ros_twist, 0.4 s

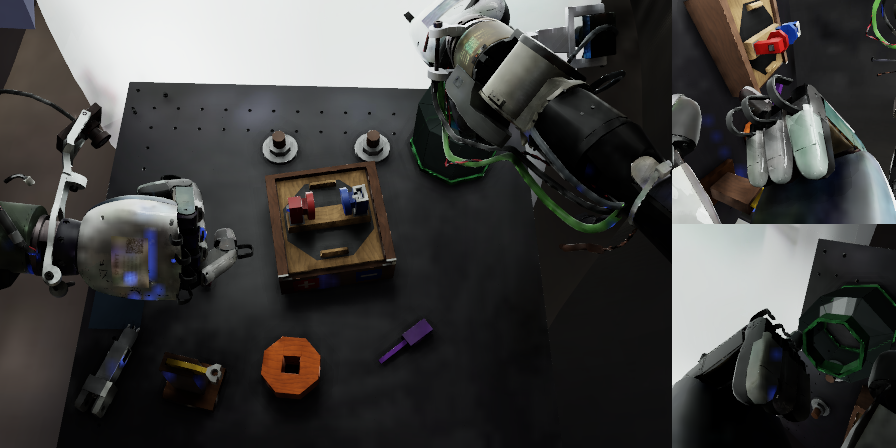R 630 -168 98, -6 20 -98, -97 -23 1, 70, tips 37 120 69, 41 23 77, 23 74 2, 36 73 -13, 47 71 -29. L 482 116 74, 24 -38 -89, -23 -92 33, 36, tips 34 -103 78, 32 -39 80, 25 -73 17, 41 -70 5, 56 -67 -8. Camera 165 -14 701, 46 -1 -89, -2 -100 0

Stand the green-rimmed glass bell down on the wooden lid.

right_twist: {linear: {x: -0.001, y: 0.000, z: -0.002}, angular: {x: 0.00, y: -0.01, z: -0.02}}
right_gripper: {position: 0.067}
right_thumb: {thumb_x: 0.000, thumb_y: 0.000, thumb_z: 0.000}
right_index: {index_x: 0.000, index_y: 0.000, index_z: 0.000}
right_middle: {middle_x: 0.000, middle_y: 0.000, middle_z: 0.000}
right_ring: {ring_x: 0.000, ring_y: 0.000, ring_z: 0.000}
right_little: {little_x: 0.000, little_y: 0.000, little_z: 0.000}
left_twist: {linear: {x: 0.000, y: 0.000, z: 0.000}, angular: {x: 0.00, y: 0.00, z: 0.00}}
left_gripper: {position: 0.042}
left_thumb: {thumb_x: 0.000, thumb_y: 0.000, thumb_z: 0.000}
left_index: {index_x: 0.000, index_y: 0.000, index_z: 0.000}
left_middle: {middle_x: 0.000, middle_y: 0.000, middle_z: 0.000}
left_ring: {ring_x: 0.000, ring_y: 0.000, ring_z: 0.000}
left_little: {little_x: 0.000, little_y: 0.000, little_z: 0.000}
